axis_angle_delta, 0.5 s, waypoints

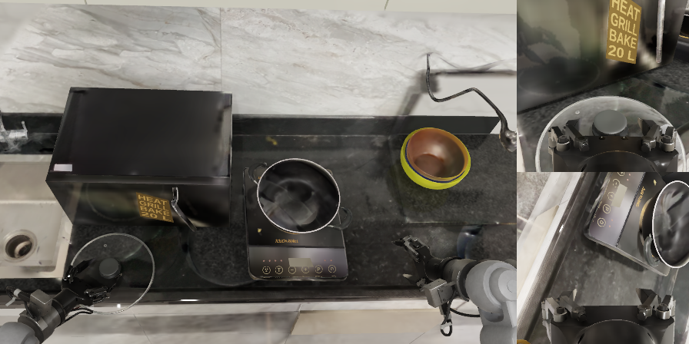R 430 -410 171, 52 26 -82, 73 36 58, 86. L 461 314 45, 75 -47 -47, -53 -85 0, 81. Camera 3 -1 1250, 53 -6 -85, -3 -100 5

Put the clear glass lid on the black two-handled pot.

right position: 0.0 0.0 0.0; gripper: 8.8
left position: 0.7 -0.5 -0.9; rotation: 0.45 0.34 -0.82 0.1; gripper: 3.4
